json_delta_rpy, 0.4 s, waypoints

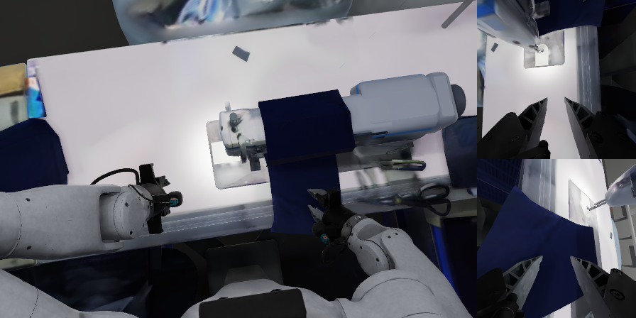R 212 -190 27, 57 41 -71, 78 0 63, 46. L 268 148 156, 25 -26 -93, -97 0 -26, 28. Camera 148 3 1108, 18 -3 -98, -14 -99 0

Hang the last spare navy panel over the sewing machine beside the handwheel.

{"right": {"position": {"x": -66.5, "y": 1.8, "z": 25.5}, "rotation": {"roll": 0.3, "pitch": -2.2, "yaw": -0.1}}, "left": {"rotation": {"roll": 0.0, "pitch": 0.0, "yaw": -0.1}, "grip": 0.35}}
